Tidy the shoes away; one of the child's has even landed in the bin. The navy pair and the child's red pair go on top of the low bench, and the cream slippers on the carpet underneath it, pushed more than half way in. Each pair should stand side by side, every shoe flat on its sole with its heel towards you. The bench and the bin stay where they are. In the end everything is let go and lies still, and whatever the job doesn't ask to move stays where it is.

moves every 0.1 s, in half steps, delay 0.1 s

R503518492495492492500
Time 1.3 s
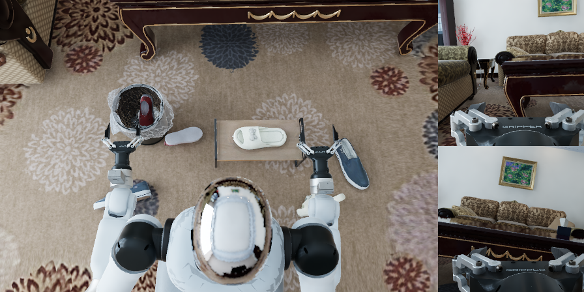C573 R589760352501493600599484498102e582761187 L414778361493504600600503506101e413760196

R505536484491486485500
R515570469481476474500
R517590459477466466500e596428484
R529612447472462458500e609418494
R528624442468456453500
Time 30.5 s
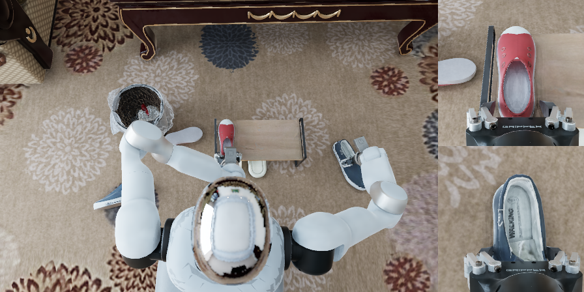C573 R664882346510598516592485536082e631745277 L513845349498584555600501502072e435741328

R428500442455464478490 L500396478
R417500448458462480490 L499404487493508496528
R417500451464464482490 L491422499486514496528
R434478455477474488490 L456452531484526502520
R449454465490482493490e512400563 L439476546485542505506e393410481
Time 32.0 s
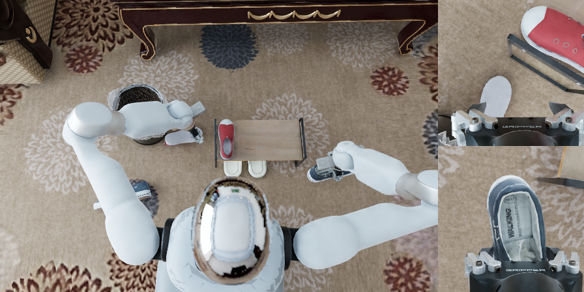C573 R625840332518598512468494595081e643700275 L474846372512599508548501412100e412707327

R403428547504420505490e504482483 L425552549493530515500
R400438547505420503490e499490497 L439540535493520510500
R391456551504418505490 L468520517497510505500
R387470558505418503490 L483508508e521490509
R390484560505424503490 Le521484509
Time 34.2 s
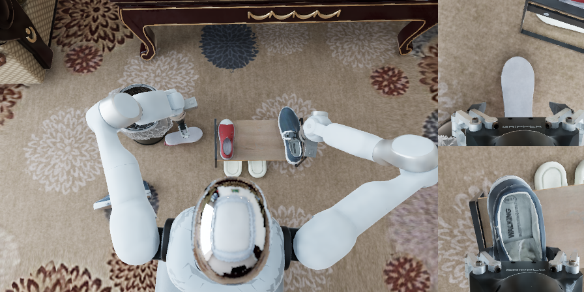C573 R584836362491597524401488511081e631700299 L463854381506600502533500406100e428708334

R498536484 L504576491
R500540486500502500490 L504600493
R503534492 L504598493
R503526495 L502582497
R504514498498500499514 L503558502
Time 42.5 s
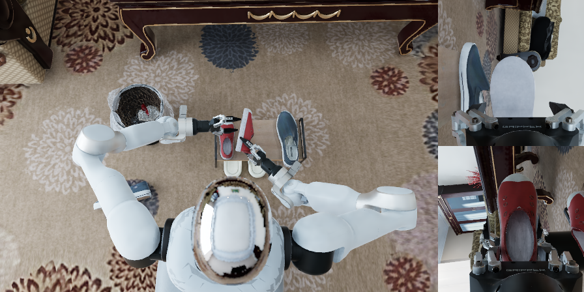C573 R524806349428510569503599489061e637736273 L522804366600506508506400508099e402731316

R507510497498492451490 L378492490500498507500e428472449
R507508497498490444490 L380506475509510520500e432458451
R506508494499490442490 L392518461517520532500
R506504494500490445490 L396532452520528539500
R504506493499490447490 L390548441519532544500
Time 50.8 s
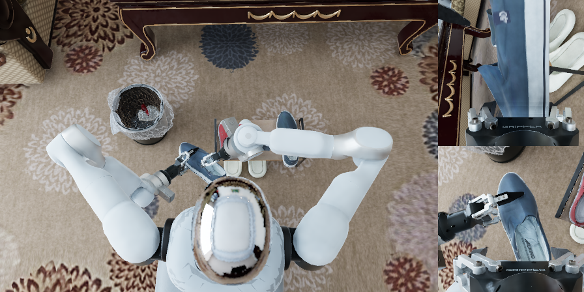C573 R495805324461592491584539538101e614723314 L481829344566539565484591462070e396719315

L504496500
L504496500
L504498500
hold
hold
hold
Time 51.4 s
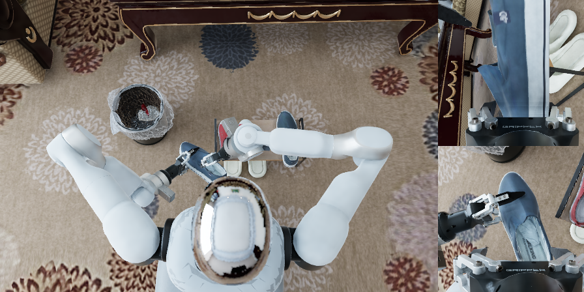C573 R495805324461592491584539538101e615722314 L482828344566538565485591462070e396719315

hold
R508508503501492506500
R516514505502484511500
R531526511501478513500
R533530512502474516500e523454491
R512554508502482511500e499462513
R496576502503488502500
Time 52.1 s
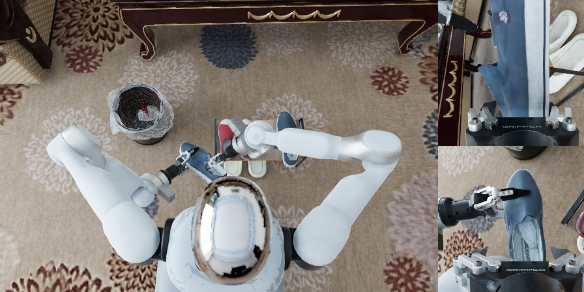C573 R499811327452586486569547555101e617722312 L482828344566538565485591462070e396719315

R470582483499494502500
R461582482
R468562487e455508533
R479544489e459486533
R497522501501498498460
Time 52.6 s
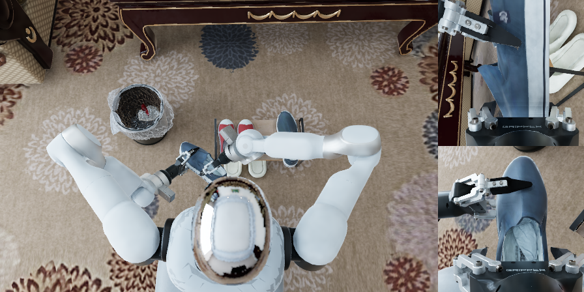C573 R490828323451586484567549556101e609724318 L482828344566538565485591462070e396719315

R503508499500500500460
R503500502500500500460e487468516
R503500502501500498460e484460521
R505500503501500498460
R503500502501500498460
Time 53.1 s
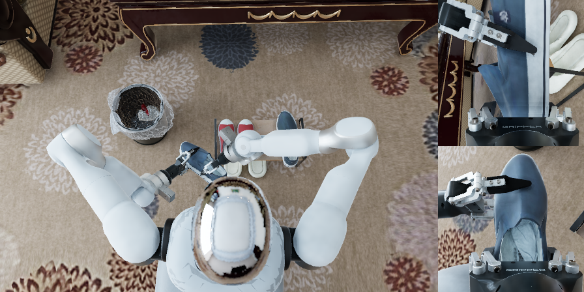C573 R490829323451586484567549556072e605720321 L482828344566538565485591462069e396719315

R502500501500500500460
hold
hold
hold
hold
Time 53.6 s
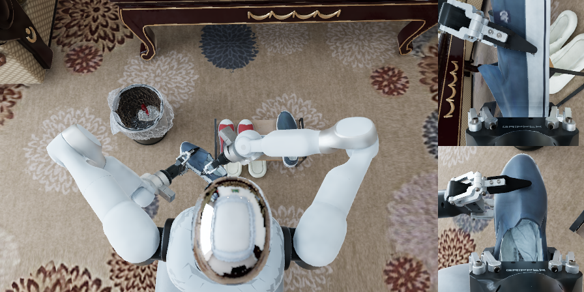C573 R491829323451586484566549556072e605720321 L482828344566538565485591462069e396719315

hold
hold
L498500499500500500532
L498500499500500500532
Re487476513 L498500499500500500528
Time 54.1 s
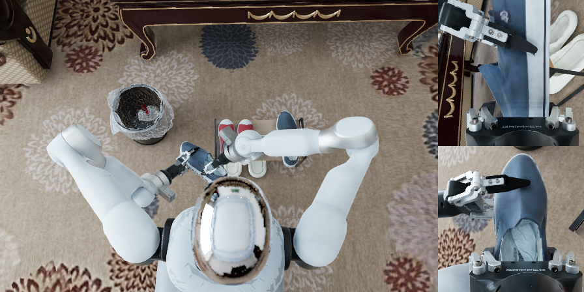C573 R491829323451586484567548556072e605719322 L482828344566538564485591462090e396719315

R498498499e482470517 L498500499500500500510
R498496499 L486492489
L475486477
R509484504504506498490 L453474455
R524470511509510497490e517452496 L438464441
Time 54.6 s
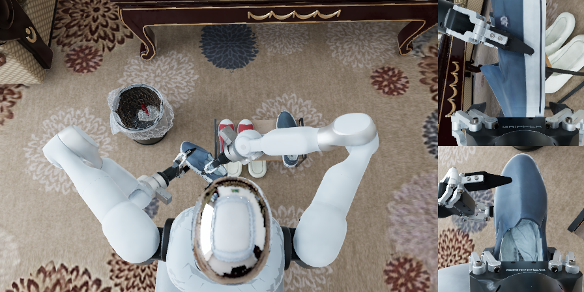C573 R492828323452586486568547556072e606714321 L478825339567537564485591463100e392716311

R554456523516516494490e542440479 L422460428
R580450530519524489490 L418456423e432450421
R606460535519532486490 L450466437e443464425
R616470537517534485490 L482476458
R626484541515536484490e574484426 L506478476
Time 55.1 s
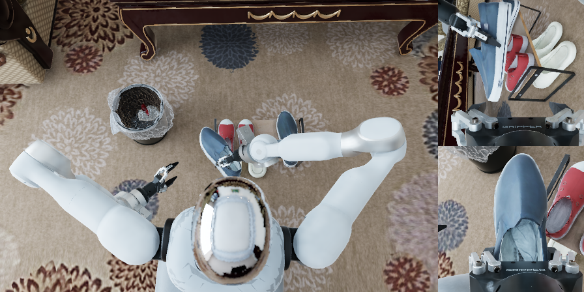C573 R514819333461592511585530544072e619705312 L464816322566538564484591462100e380707298

R625488543515536484490e568496425 L510484480
R623490542515538484490 L508490491e482496472
R622490540515538484490 L502496497e480498468
R615496539513534484490 L498496506
R609502537511532486490e531508449 L501498506
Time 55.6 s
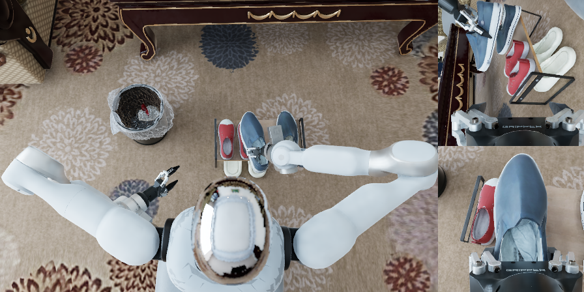C573 R547817344484593533598512516072e633704297 L465814320566538564484591462100e377706293

R575528534507522493490e515524474
R545554529501514498490 Le487500475
R520580535498506499490 Le483500470
R507594540 L498498503
R505580529e475546531
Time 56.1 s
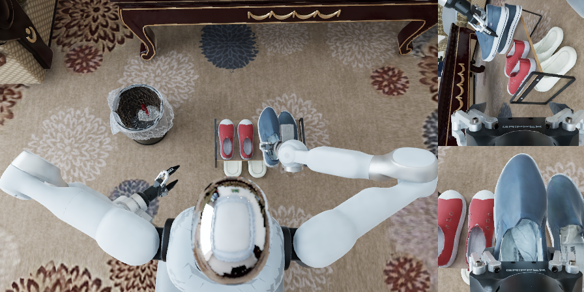C573 R557831353491593537600508505072e634709294 L465814320566538565485591462100e376706290

R508560522e485538516
R502528516 Le489500476
R498508511 Le489500476
R497498508
R497498505
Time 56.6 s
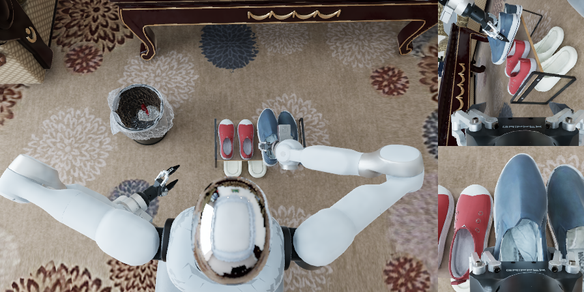C573 R558838355492593536600507505072e631715298 L465814320566538565485591462100e375706288

R495498504
R497498505
hold
hold
hold
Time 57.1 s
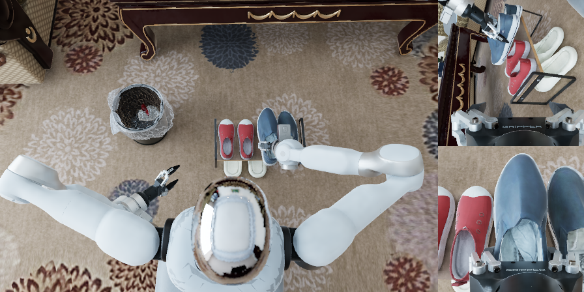C573 R558838356492593536600507505072e630716298 L465814320566538564485591462100e374706288

hold
R498514499502502501490
R496528500
R497538493
R500540496
R502532497
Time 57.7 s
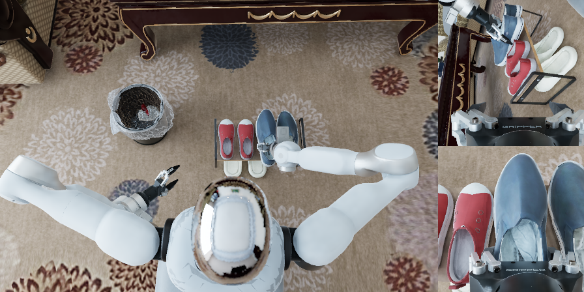C573 R557844356491592538600508504072e629718300 L465814320566538564485591462100e374706288

R502526497
R501514498500500500514
R501506498500500500513e503508492
R501502498500500500511
R504504493
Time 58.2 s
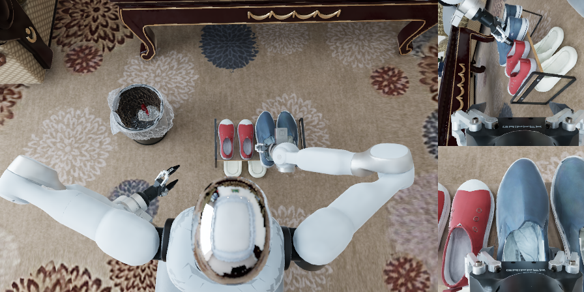C573 R556846357490592538600509504083e628721300 L465814320566538564485591462100e374706288

R507504493
R507504493
R504504493
R500502496
hold
